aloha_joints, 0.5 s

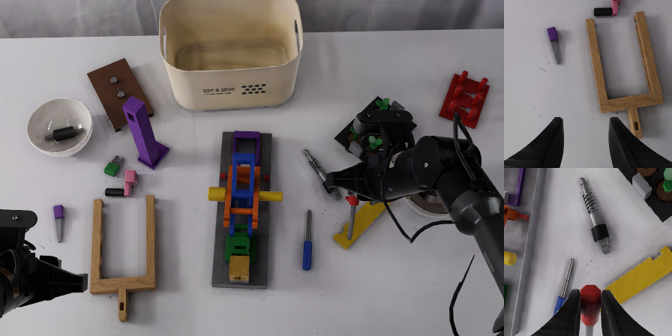R joints 2 99 -72 19 50 -5, 382 -181 137, 29 29 -91, 10 -96 -27, 14. L joints -6 60 -43 -4 48 5, 253 272 185, 47 -5 -88, -10 -100 0, 32. Camera -3 -4 968, 45 -1 -89, -3 -100 0
[-0.101, 1.051, -0.749, -0.077, 0.840, 0.080, 0.32, 0.031, 1.733, -1.250, 0.339, 0.869, -0.081, 0.14]

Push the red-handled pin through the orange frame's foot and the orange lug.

[-0.101, 1.051, -0.749, -0.077, 0.840, 0.080, 0.32, 0.034, 1.718, -1.220, 0.503, 0.751, 0.212, 0.00]
